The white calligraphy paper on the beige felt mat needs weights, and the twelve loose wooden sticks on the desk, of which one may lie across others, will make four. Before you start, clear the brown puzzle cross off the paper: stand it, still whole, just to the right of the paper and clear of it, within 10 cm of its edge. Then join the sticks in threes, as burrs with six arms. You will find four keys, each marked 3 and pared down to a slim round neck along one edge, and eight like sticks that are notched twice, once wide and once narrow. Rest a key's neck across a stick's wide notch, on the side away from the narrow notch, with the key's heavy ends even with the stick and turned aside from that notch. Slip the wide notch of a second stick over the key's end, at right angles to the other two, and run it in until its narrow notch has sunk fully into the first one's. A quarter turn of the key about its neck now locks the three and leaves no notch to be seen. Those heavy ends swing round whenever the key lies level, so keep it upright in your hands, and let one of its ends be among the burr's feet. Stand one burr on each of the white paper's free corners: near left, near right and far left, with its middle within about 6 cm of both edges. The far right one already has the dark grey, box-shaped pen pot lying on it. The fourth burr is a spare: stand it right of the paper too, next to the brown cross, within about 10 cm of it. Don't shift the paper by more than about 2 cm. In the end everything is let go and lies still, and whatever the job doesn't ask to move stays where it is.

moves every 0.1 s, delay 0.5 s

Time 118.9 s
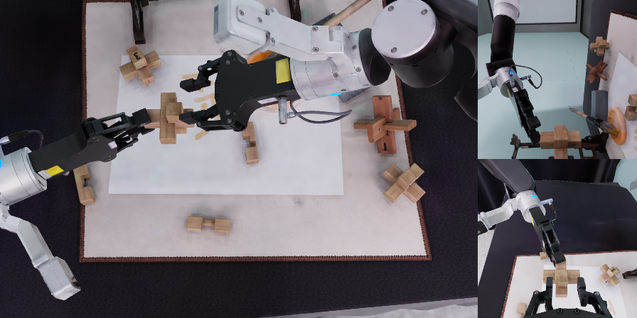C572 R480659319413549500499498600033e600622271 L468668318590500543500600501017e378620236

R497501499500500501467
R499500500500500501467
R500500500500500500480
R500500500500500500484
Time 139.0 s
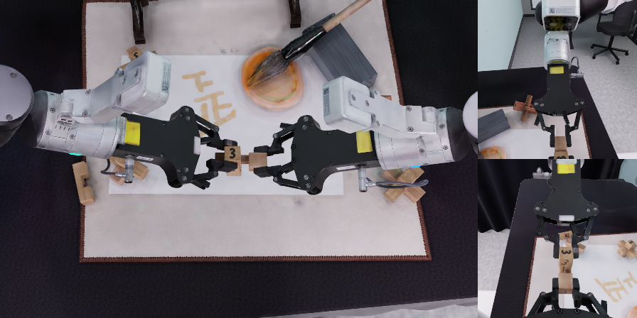C572 R502668304409542500500500600018e616630247 L494664304584554500500500400017e384601253

L500501498
hold
L491495499
L482489499
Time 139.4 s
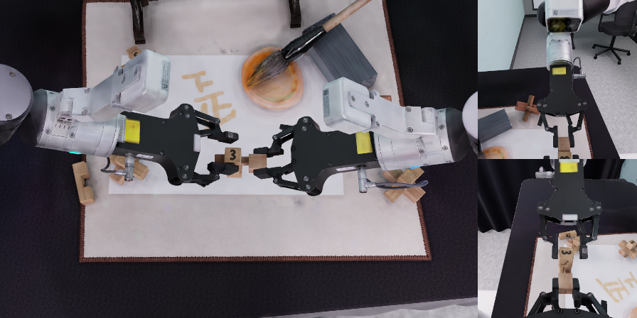C572 R502668304409542500500500600018e616630247 L494663305584554501501501400031e384600253

L468494503499498504500
L458501504499497509500
R508504499500502500490 L454515507498495518539
R516509498500505500490 L454526508497493524539
R527515497499510500490 L456530506497492526526
R533519496499513500490 L456531505496492527508
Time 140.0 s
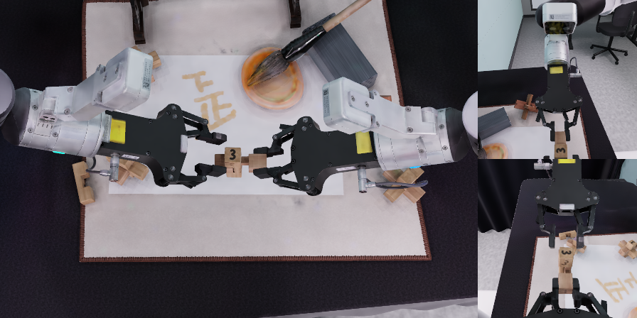C572 R502668304409542500500500600018e616630247 L489661304583555500500500400031e382599250

R535521494498514499490 L457531505496493527500
R532520494498513499490 L457532506497493527500e509500515
R524515494499508500490 L458532506497493526500e511502518
R518512494499504500490 L462532504496493524500
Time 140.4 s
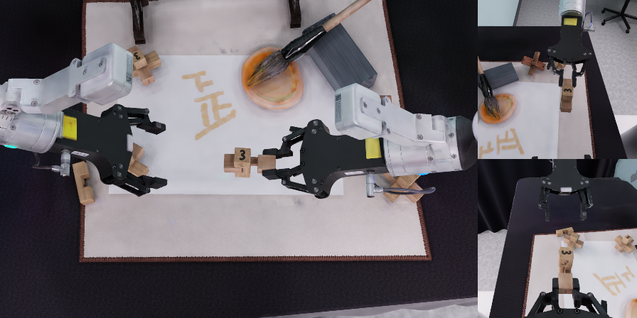C572 R506671304409542505505500600018e619628243 L469670306564577504509497401065e380596246

R509506497 L466532504497495519500
R504503499 L471531502497497514500
L482528501498498508500
L494525500
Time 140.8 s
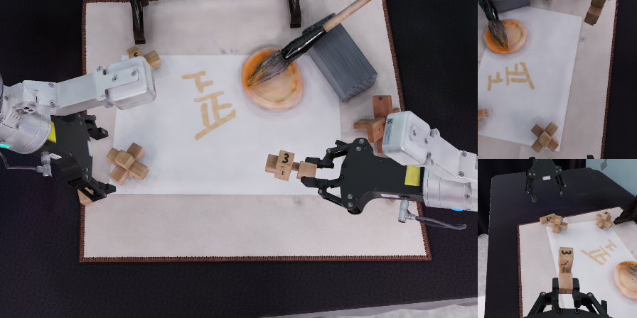C572 R518677303412541521524500597018e624622233 L450683308528596504522498403070e383594250

L499515499
L500505499
hold
hold
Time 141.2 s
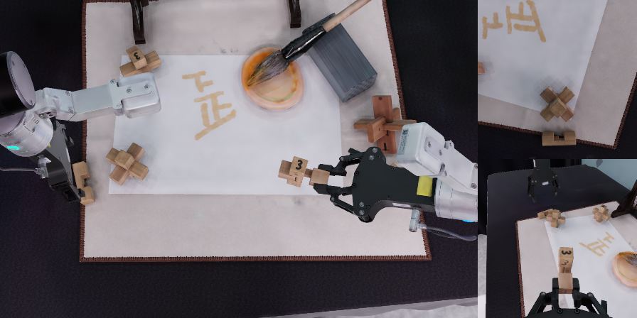C572 R521679302412541523526501597018e625620231 L437695310504600501529500404070e387595257

hold
L503508499
L504516499501502500500
L502513498
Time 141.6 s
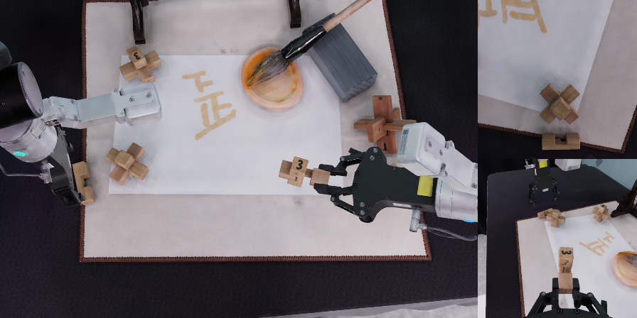C572 R521679302412542523526501597018e625620231 L436700310502600501530500404070e388598258

L500511498
L500512501
L500513500
L501507500
L501506499
L501507500
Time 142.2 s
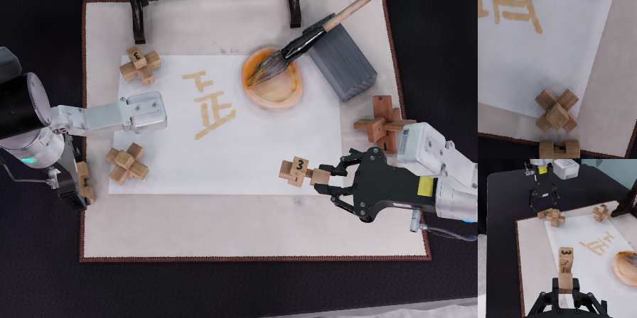C572 R521679302412542523526501597018e625619231 L437705310502600502528501404070e389600259

L500508500e505500505
L500506500e505499505
L499505501
L500505501
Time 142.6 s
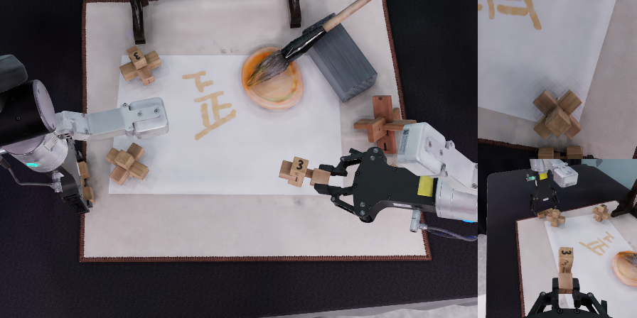C572 R521679302412542523526501597018e625619231 L436709310502600502528501404070e390601260

L500504500499500501460
L500502500499500501460
L500501499500500500460
L500501499500500500460
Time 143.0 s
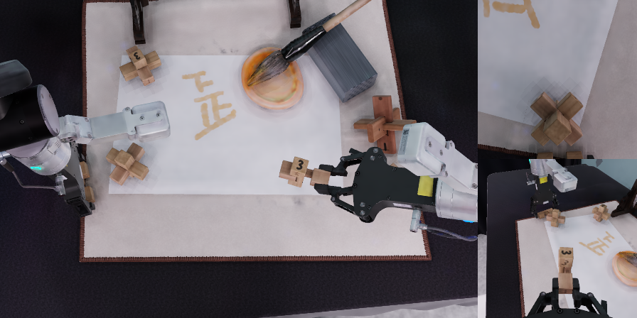C572 R521679302412542523526501597018e625619231 L437711310502600502528501404070e391602261

L500501499500500500460
hold
hold
hold
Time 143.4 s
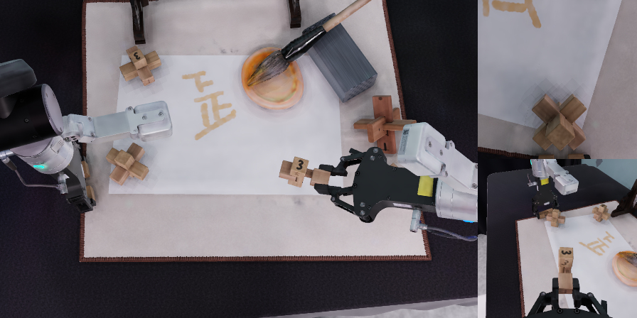C572 R521679302412542523526501597018e625619231 L437712310501600502528501404060e392602262

R492500500 L500492499
R484500500 L500483499
R472498499 L503474502505503501490
R465497500 L507469503510507502490
R464496500 L512473502517514504490
R466497500 L514478502523519506490
R475497500 L515485497524521506490
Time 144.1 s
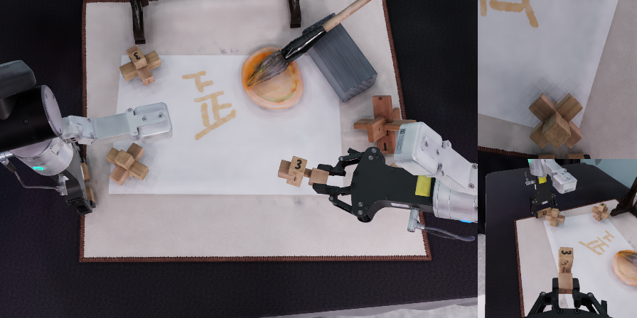C572 R520680302413542524527501596018e625621231 L437711309501600501528500404060e391601261

R481496500 L514488497524522505490
R490497501 L513490495523522505490
R495498500 L512491495523522505490
R499499501 L512492495523523506490
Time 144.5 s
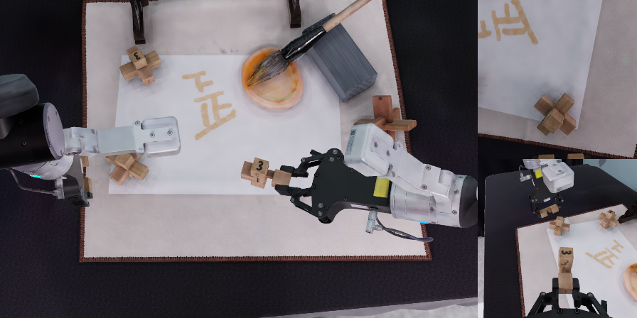C572 R508680302413543524527501596018e622627236 L440700311497598520513521403060e387597257

R499498501 L512493494522523506490
R499498501 L512494494521524505490e490511484
R499498501 L511494495521524505490e489512480
L508497494520523506490
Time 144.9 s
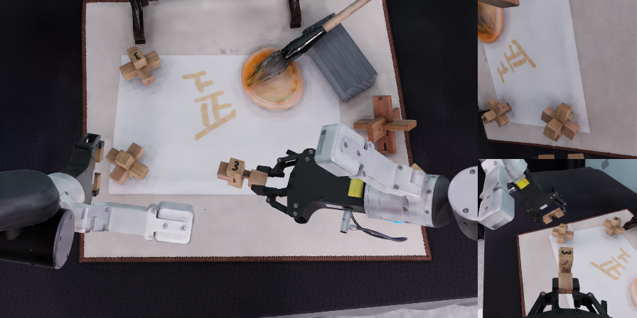C572 R502680302412542523526502596018e619631238 L445695311502583555480555419060e383598252

L509496496519524507490
L508495497519525507490
L508494498519525507490
L507494498518525508490
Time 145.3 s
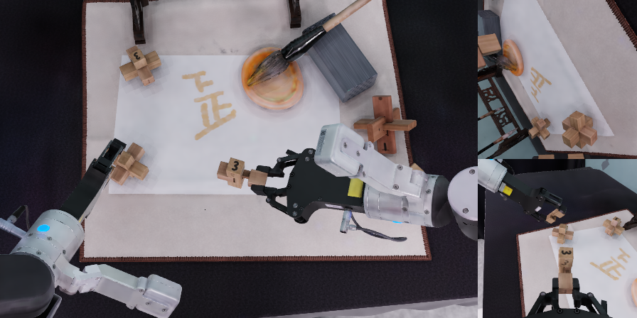C572 R502680302412542523526501596018e619631238 L452690311521560578450575456060e380600247

L509493499518526508490
L509492501517526509490
L511492501517527511490e498502495
L512489502516528512490e498502496
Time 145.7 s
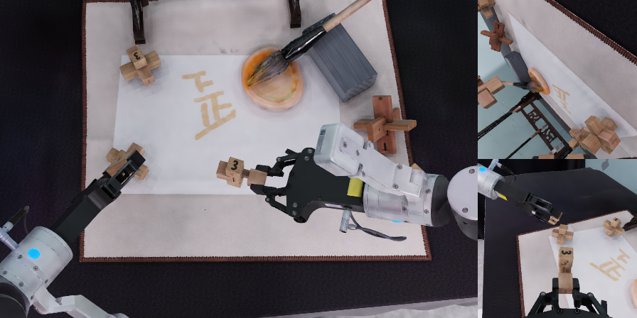C572 R501680302412542523526501597018e619631238 L458686309548538579435576502060e377603240

L509490503515526512490
L511488503515526513490
L514487502515527515490
L515486503514527517490e504496509
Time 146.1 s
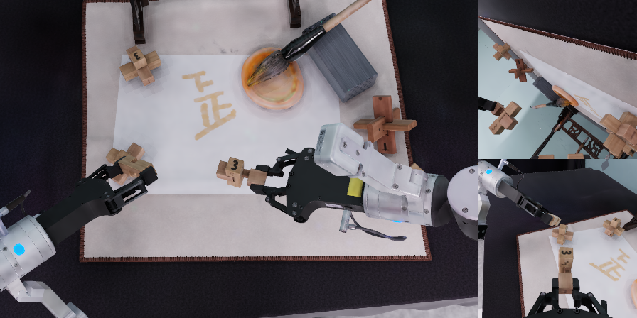C572 R501680302412542523526501597018e619631238 L464684307573528562437562547060e376603238

L515486503513526518490e505496510
L515485504512524519490
L516486501512524521490
L518483502512522523490
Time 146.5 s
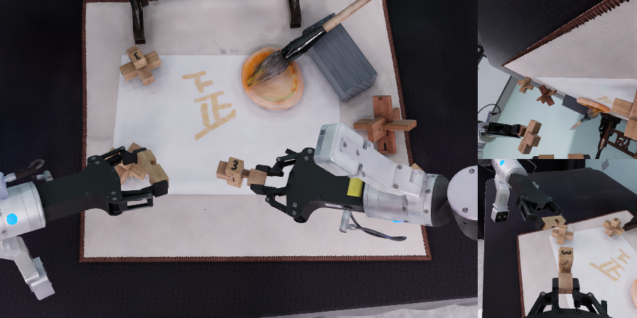C572 R501680302412542523526501597018e619631238 L469681305588533535454538580060e377602240

L518484501512521525490
L519483500512519526490e525472527
L520483500512517528490e532470528
L522482499512514529490
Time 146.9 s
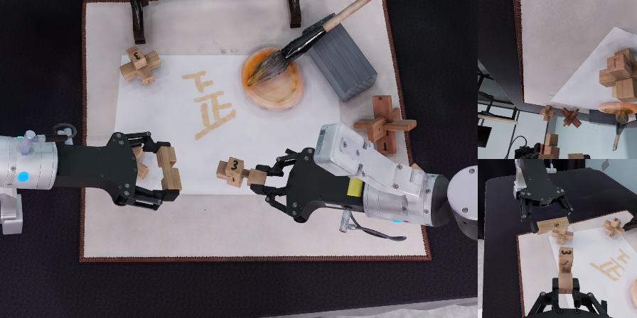C572 R501680302412542523526501597018e619631238 L474677304583555508481514597060e381597247

L522482499513512530490
L523482499513508528490
L524482499514504526490
L527485497511502520490
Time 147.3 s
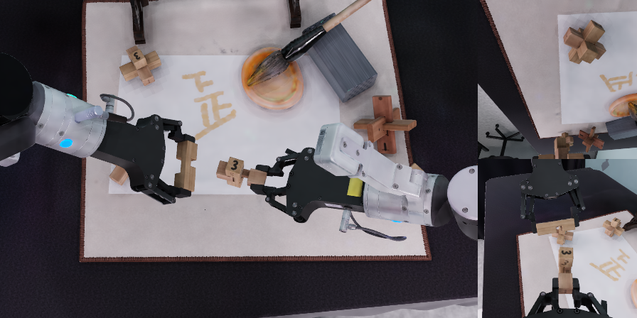C572 R501680302412542523526501597018e619631238 L480673304557582498507497600060e390586258

L531487496508502514490
L520500500505501506490
L510511501
L501510500e509496500
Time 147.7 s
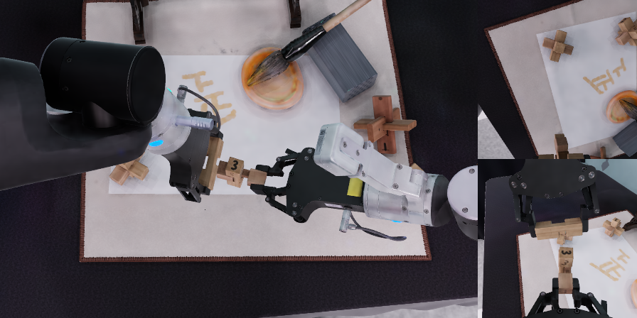C572 R501680302412542523526501597018e619631238 L488667304518598508522488597060e410572269

L500503500e508491497
L499497504
L500498503
L500498502
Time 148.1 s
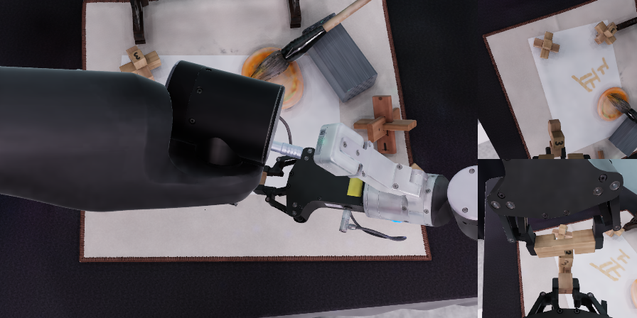C572 R501680302412542523526501597018e619631238 L497665303502598518526483595060e428567274

L500498502
hold
hold
hold
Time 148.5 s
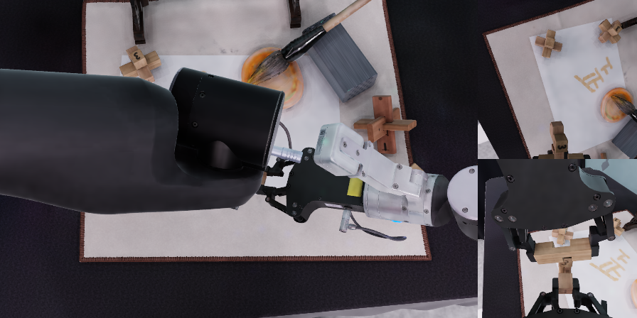C572 R501680302412542523526501597018e619631238 L497667302502599517525483595060e429566274

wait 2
L500503499500502501490
L500506498500505502490
L499506497500505502490
L499505498e507495498
L499506498e507496499
L499505500
L499504500
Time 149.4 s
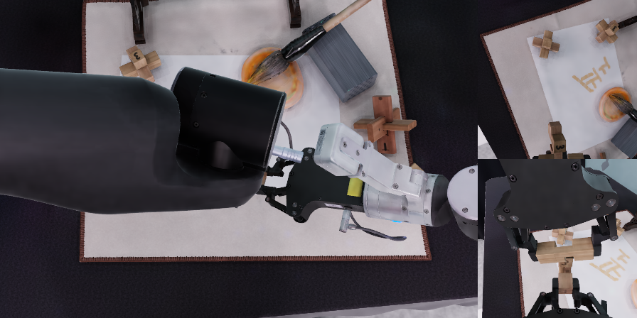C572 R501680302412542523526501597018e619631238 L497668303502598518528483594060e430565274

L500502502
L500502504
L500501504499499500490
L500501504498499501490
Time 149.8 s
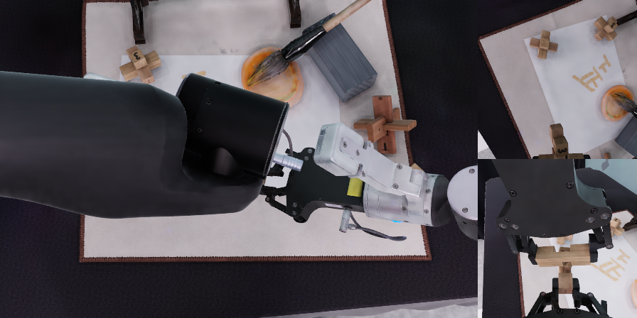C572 R501680302412542523526501597018e619631238 L497670302501598518531483593060e432564273

L501501503496500502490
L501501503494500502490
L500501503493500502490
L500501503494500502490
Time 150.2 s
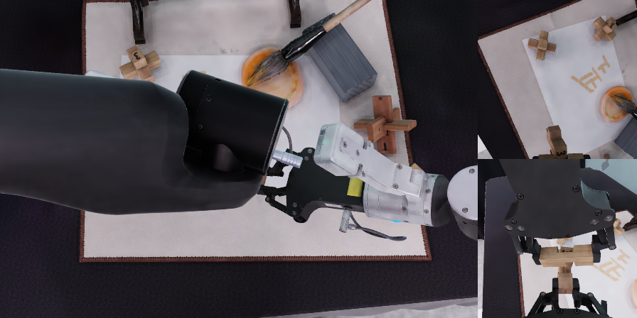C572 R501680302412542523526501597018e619631238 L497670303501598518531483594060e433564274

L500502503494500502490
L500504502494500502490
L498506502497497502490
L497507501499495501490e494513507
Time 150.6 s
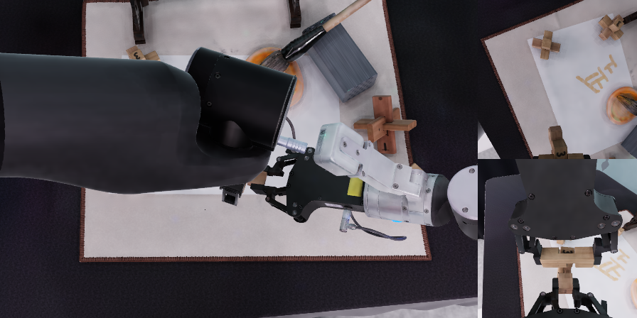C572 R501680302412542523526501596018e619631238 L497671304498600510531491595060e436564274

L498506500500495500490e490513506
L499506500
L499507501
L499505501
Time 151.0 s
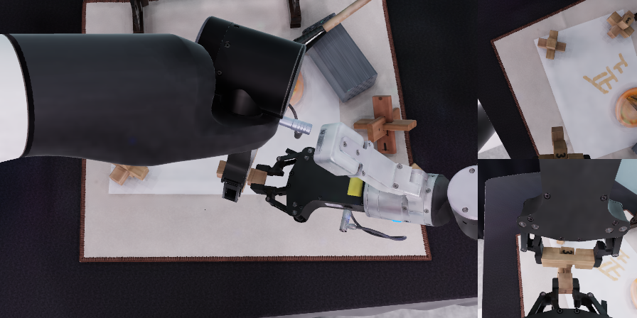C572 R502680303412542524526501596018e619631238 L497672304496600501531501595060e439566275

L499505501
L499506501
L501505501
L501503501e497508503
